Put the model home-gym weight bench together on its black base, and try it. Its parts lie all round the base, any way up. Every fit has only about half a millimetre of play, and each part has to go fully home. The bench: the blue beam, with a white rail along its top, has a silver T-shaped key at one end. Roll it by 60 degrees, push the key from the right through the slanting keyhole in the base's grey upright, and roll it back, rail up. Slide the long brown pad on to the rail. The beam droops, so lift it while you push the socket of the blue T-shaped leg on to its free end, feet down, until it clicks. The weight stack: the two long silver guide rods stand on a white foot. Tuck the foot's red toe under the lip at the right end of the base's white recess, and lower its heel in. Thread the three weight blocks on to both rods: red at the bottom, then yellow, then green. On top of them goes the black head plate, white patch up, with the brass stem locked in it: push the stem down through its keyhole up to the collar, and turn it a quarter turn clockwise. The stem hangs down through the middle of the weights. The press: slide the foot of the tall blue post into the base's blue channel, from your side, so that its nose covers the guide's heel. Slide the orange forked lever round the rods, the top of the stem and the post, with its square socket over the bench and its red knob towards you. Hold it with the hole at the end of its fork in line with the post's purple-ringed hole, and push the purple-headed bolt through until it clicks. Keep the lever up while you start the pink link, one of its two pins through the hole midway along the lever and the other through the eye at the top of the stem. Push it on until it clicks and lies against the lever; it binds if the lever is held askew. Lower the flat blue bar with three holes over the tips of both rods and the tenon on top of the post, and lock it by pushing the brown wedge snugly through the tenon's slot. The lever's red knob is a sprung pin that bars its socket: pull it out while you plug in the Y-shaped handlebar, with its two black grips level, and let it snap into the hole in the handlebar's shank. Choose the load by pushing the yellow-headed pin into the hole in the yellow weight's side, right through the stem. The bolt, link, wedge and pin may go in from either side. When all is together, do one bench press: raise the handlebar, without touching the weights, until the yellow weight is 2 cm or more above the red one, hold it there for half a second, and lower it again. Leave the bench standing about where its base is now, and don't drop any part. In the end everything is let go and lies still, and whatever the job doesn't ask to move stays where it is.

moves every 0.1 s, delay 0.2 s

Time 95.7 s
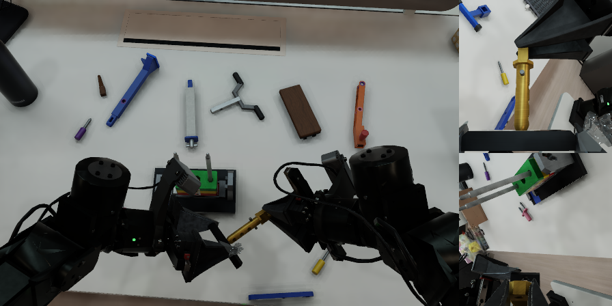C566 R514643295429565528548573452016 L500643285590542505535431436076

R494500496
R494500496
R495500497
R494501496
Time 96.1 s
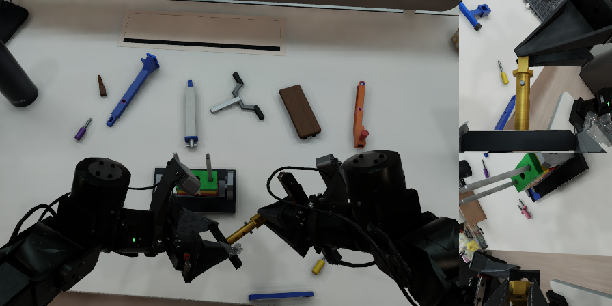C566 R511643293429565527549573453016 L500643285590542504535431437076

R494501496
R495500497
R495500497
R494501496
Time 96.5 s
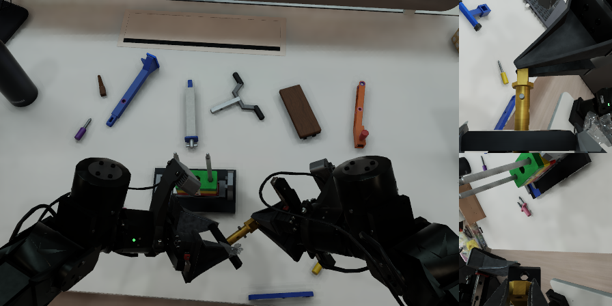C566 R509643292429565527549573453016 L500643285590542504535431436076

R494501496
R494500496
R494500496
R495501497
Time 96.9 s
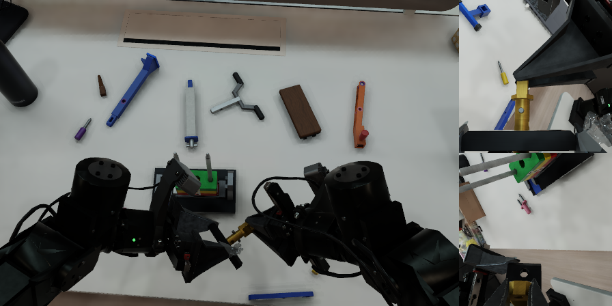C566 R507644290429565528549573453016 L500643285590542504535431436076

R495501497
R494501496
R494500496
R495500497
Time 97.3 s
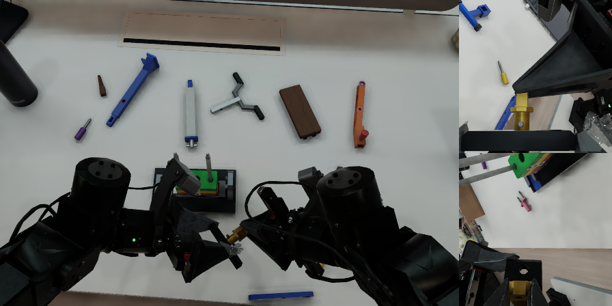C566 R505644289429565528549574453016 L500643285590542504535431436076

R495501497
R496500497
R496500497
R495500497
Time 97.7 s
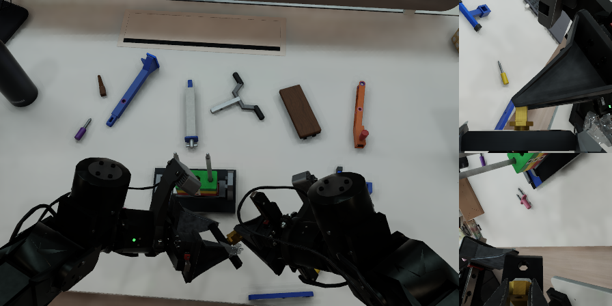C566 R503644287429565528549573453016 L500643285590542504535431436076

R496500498
R497500498
R497500497
R497500497
